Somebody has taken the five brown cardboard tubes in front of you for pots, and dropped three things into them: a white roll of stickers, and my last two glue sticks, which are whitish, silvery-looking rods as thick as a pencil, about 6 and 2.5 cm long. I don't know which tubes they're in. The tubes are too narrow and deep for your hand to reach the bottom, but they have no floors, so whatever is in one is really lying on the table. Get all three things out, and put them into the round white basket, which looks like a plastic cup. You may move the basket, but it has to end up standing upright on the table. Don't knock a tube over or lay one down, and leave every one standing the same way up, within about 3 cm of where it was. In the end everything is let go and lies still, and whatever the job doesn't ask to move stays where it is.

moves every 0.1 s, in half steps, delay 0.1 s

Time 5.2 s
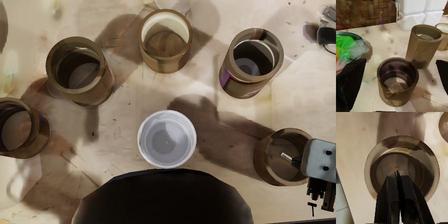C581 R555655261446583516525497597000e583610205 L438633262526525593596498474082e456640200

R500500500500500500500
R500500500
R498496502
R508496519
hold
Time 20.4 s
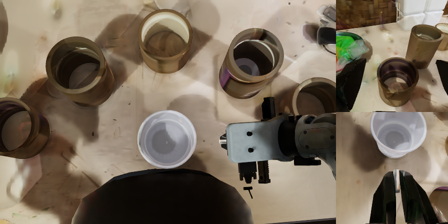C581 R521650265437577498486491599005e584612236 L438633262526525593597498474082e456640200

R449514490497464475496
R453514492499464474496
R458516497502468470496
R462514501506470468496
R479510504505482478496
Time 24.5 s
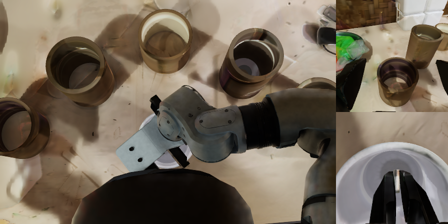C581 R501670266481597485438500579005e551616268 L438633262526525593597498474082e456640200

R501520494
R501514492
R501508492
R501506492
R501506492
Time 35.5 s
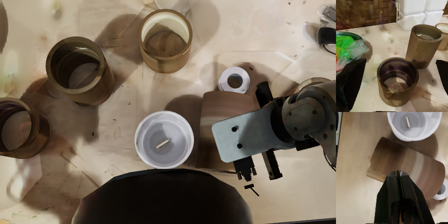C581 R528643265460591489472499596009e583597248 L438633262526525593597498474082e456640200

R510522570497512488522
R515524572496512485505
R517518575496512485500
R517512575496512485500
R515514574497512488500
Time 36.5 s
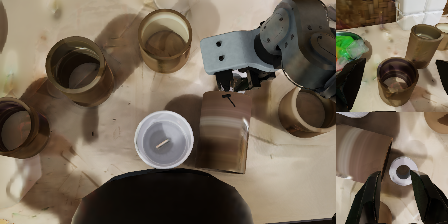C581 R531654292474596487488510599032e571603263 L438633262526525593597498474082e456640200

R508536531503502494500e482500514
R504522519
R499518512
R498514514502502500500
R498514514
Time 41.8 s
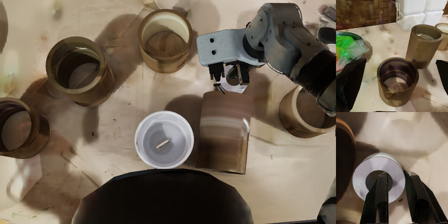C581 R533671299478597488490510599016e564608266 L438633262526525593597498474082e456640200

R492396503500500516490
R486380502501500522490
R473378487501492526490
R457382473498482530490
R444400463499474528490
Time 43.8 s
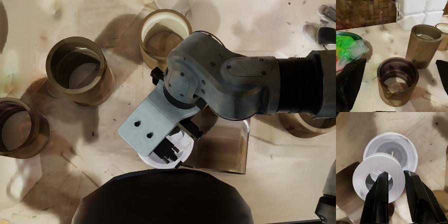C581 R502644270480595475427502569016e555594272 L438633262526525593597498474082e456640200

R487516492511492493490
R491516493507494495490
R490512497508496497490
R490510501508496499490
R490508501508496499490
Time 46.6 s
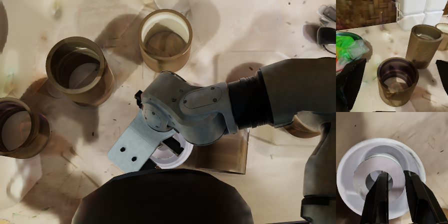C581 R498662268487598483423500564016e546601274 L438633262526525593597498474082e456640200

R500522496
R501520494
R503520494
R501520494
R501520494
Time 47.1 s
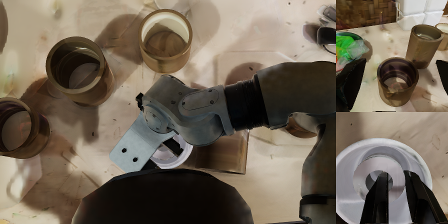C581 R498666268487598484423500564016e546603273 L438633262526525593597498474082e456640200

R501514494
R503508494
R503506494
R503506494
R503506494
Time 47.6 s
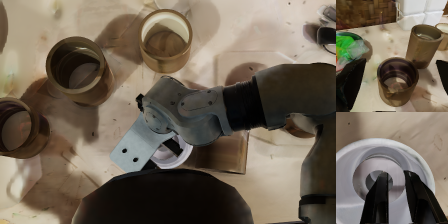C581 R498667268487598484423500564016e545604273 L438633262526525593597498474082e456640200

R503504494
R500504496
R500502496
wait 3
R500500498500498500514
R500500498500498500508
R500500500500500500505
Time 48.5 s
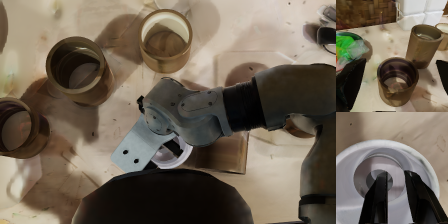C581 R498668268487598483423501563025e545604273 L438633262526525593597498474082e456640200

hold
hold
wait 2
R500466500
R500432500
R500416500503500510500
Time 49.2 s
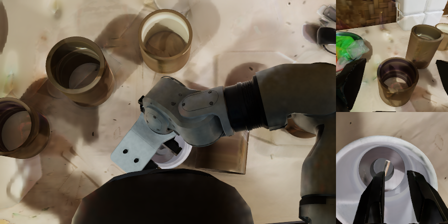C581 R498663269487598484423500564024e548603273 L438633262526525593597498474082e456640200

R502422498508498519500
R508444501515498530500
R506462503520496537500
R506476503521496541500
R502480504523494541500
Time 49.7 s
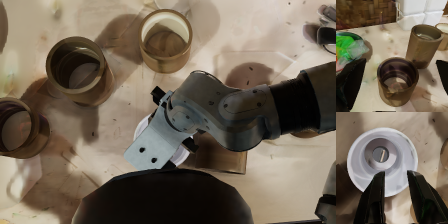C581 R501652270467594495426478564024e559597270 L438633262526525593597498474082e456640200

R502482504523494541500
R502482504523492541500
R503480504523492541500
R503480504523492541500e557510444
R504482500523494541500e551510444
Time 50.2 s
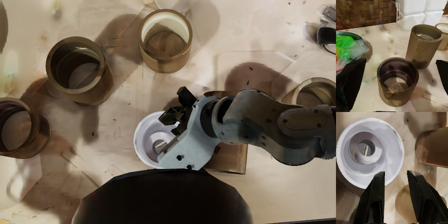C581 R504649273441580509437447558024e574598260 L438633262526525593597498474082e456640200

R504478502525494541500
R506476503527494542500
R508480499525494539500
R513486493525496539500
R515488490524496539500
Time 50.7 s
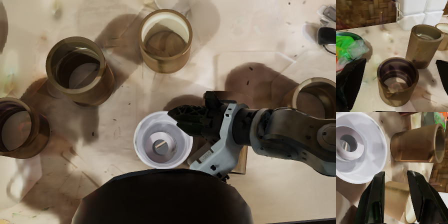C581 R506646275420555523457421544024e582598249 L438633262526525593597498474082e456640200

R522490483524500537500
R527492477524502535500
R537498462524506531500
R542502451525508527500
R546506439524512519500
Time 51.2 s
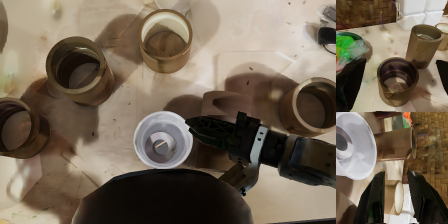C581 R513644270410528535481406528024e586599241 L438633262526525593597498474082e456640200

R546506435522514517500
R544504433520514515500
R544506435520514515500
R532506455513508508500
R527512459511510507500
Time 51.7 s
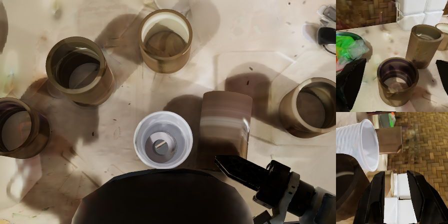C581 R522646258412511547494401512024e587601233 L438633262526525593597498474082e456640200

R525516459511510509500
R526522455509512509500
R514526469509508505500e498538469
R504528482505506505500e495538475
R499526490504504502500
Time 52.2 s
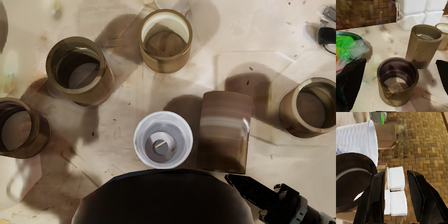C581 R526649253416499554502400502024e587608229 L438633262526525593597498474082e456640200

R499520490502502502500
R497520488498502502500
R497520488498502502500
R497520488
R497518488498504502500
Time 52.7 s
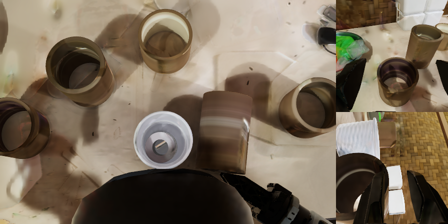C581 R524652254417495555504400497024e585614227 L438633262526525593597498474082e456640200

R497518488
R499514488
R502512486494500499500
R502508486494500499500
R502506484492500501500
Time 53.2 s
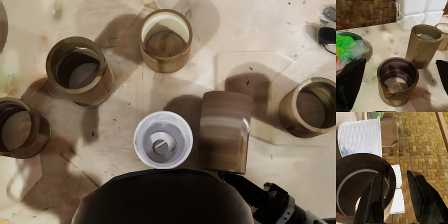C581 R524654255418493556504400495024e584617227 L438633262526525593597498474082e456640200

R502506484492500501500
R500506484492500501500
R501506488494500499500
R501504492
R500502496
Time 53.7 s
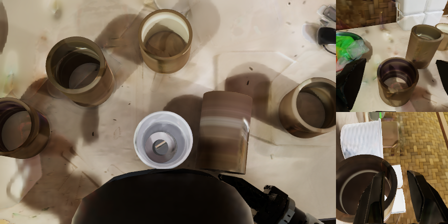C581 R524654253418494556505400496024e584617227 L438633262526525593597498474082e456640200

hold
hold
hold
R500500500500500500525
R500498500500500500525
R500500500500500500513
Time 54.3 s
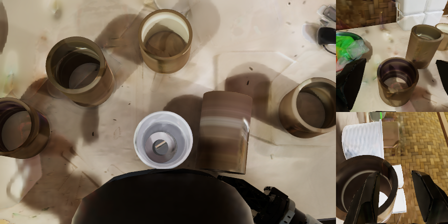C581 R524654253418494556505400497047e584617226 L438633262526525593597498474082e456640200

hold
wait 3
R495500511498508500500
R489500521498518500500
R485498528498524502500
R486498531500524500500
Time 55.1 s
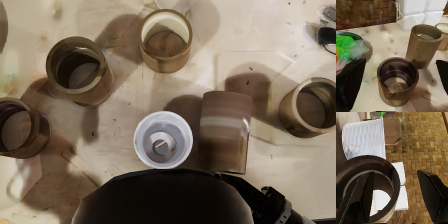C581 R522655255422496563505400499047e584618225 L438633262526525593597498474082e456640200

R493498523500518500500
R497498522500520500500
R498498520500522500500
R497496522500524500500
R500496518500520500500
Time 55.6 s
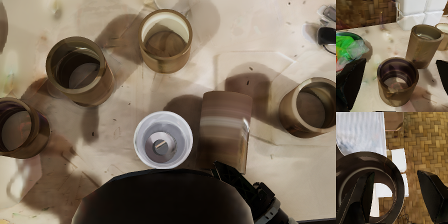C581 R521655259433497574504400499047e581623222 L438633262526525593597498474082e456640200

R502496518500524500500
R502496516500528502500
R504496519500530502500
R505496513500518500500
R503496508500508498500
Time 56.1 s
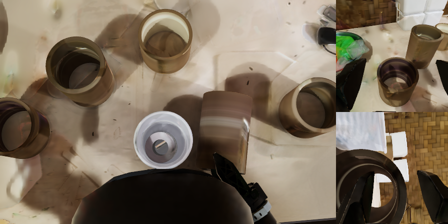C581 R522655263448498585504400500047e578626219 L438633262526525593597498474082e456640200

R500494504
R498494502
R496494500
R496494500
R498494500
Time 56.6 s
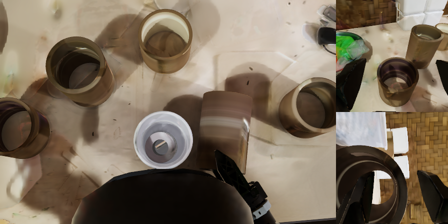C581 R522655263449498586503400500047e578627218 L438633262526525593597498474082e456640200

R498496500
hold
hold
hold
R502500504500500502460
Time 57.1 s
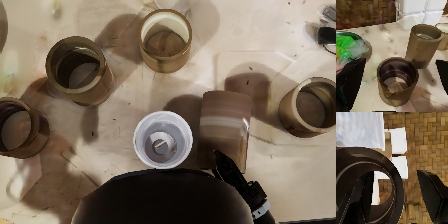C581 R522655263449498586504400499047e578627218 L438633262526525593597498474082e456640200

R503500508500500500460
R505500509500500500467
R503500504500500500486
R502496504502500502487
R502498504502502502487
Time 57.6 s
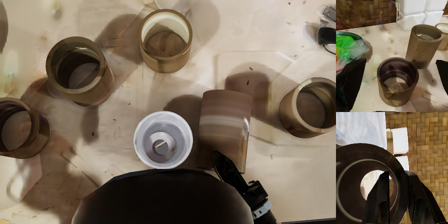C581 R522655263449499586503400500014e578627218 L438633262526525593597498474082e456640200

R502498504
R502498504
hold
hold
hold
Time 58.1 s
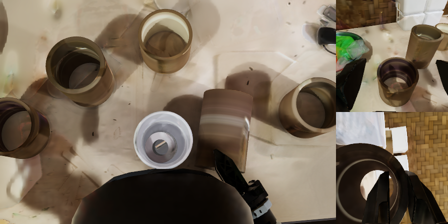C581 R523655264449498586504400500014e578626219 L438633262526525593597498474082e456640200

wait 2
R499490506492500501490
R501482512484500502490
R500474518477500503490
R500474518475500505490
R502476520473500505490
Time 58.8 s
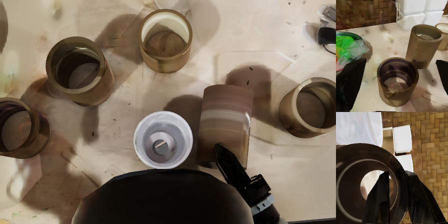C581 R523652266449507586505401511014e581623221 L438633262526525593597498474082e456640200

R501476522471500505490
R501472526469500506490
R501472528467502508490
R504472533465502508490
R506472535465500508490
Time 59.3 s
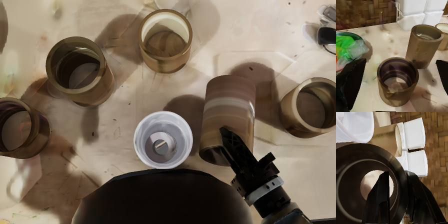C581 R524648272449526582507406534014e583617221 L438633262526525593597498474082e456640200

R507472539463500508490
R507464545465498508490e454554378
R512466554468492502490
R520470551466492498490
R522478549462494499490
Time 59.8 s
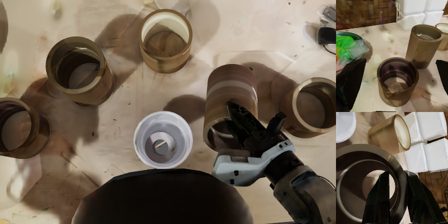C581 R527643282448546572514421560014e579622212 L438633262526525593597498474082e456640200

R521486545455498505490
R525498543453500504490
R527504544451504506490
R529508544453504506490
R527508544455504507490
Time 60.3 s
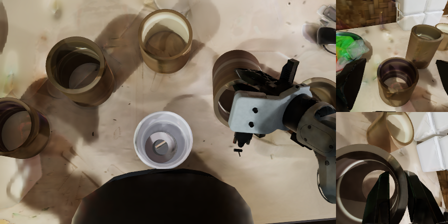C581 R530641292444564553514445582014e578626230 L438633262526525593597498474082e456640200

R525510541457504505490
R523508541459504505490
R520512537461502505490
R518512536463502506490
R514510532467502506490
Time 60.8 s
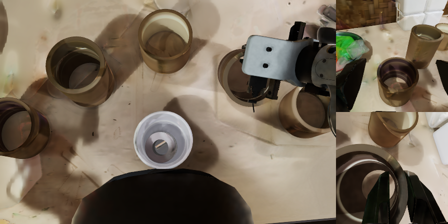C581 R533645300443575532517472595014e577622245 L438633262526525593597498474082e456640200

R512508532469502504490
R511506527471500505490e491466543
R507504527475500507490e491464541
R506500517481500506490
R502498514485500506490
